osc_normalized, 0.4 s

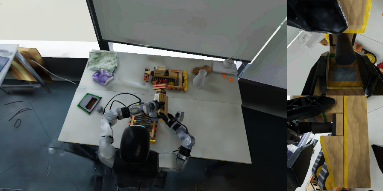R 316 -141 96, 78 61 -17, 31 -60 -73, 81. L 371 -117 131, 55 -58 -60, 22 80 -56, 31. Camera -153 -39 1107, 51 3 -86, 7 -100 0

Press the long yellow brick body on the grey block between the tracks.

[-0.207, -0.168, 0.040, 0.000, 0.000, 0.000, -1.00, 0.002, 0.000, 0.003, -0.004, 0.002, 0.000, 1.00]
